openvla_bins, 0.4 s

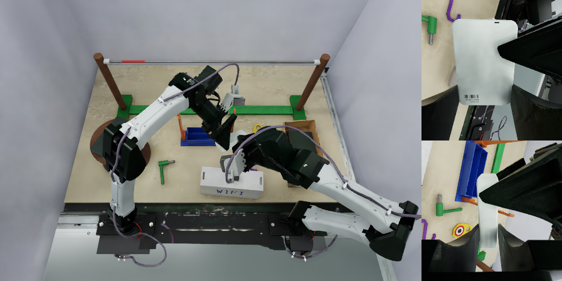R 95 5 824, -64 -19 75, -23 -88 -42, 24. L 41 5 840, 67 60 45, 27 37 -89, 69. Camera 957, 1 -48 -88

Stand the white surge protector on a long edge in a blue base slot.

127 128 128 128 127 128 0 128 128 128 128 128 128 255
